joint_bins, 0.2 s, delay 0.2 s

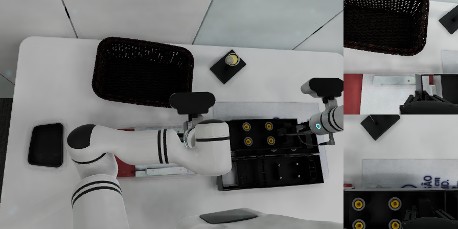R joints 40 64 -140 -105 -104 -69 232, 255 -255 108, 0 7 -100, 3 -100 -7, 23. L joints -51 -108 -45 -109 -42 98 92, 249 55 110, 17 -7 -98, 2 -100 7, 5. Camera 148 208 858, 22 -14 -97, -4 -99 14

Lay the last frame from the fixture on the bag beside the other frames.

123 130 140 152 135 122 100 49 108 117 120 158 126 123 135 0
